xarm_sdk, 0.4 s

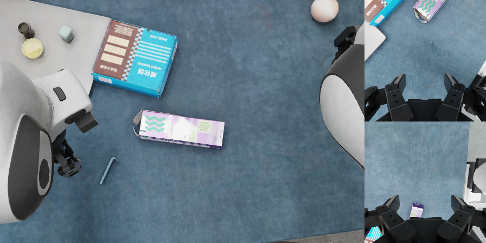R 317 -251 309, -3 -2 -100, -100 -2 3, 85. L 312 210 209, 0 -1 -100, -89 -45 1, 63. Camera 149 20 897, 26 -3 -97, -12 -99 0
right.set_servo_cartesian([317.2, -250.9, 309.1, 178.1, -1.4, -88.6])
right.set_gripper_position(849)
left.set_servo_cartesian([312.0, 209.8, 209.0, 179.7, -0.6, -63.2])
left.set_gripper_position(629)

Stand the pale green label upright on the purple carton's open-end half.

left.set_servo_cartesian([305.2, 199.5, 139.1, 179.6, -0.2, -48.7])
left.set_gripper_position(579)
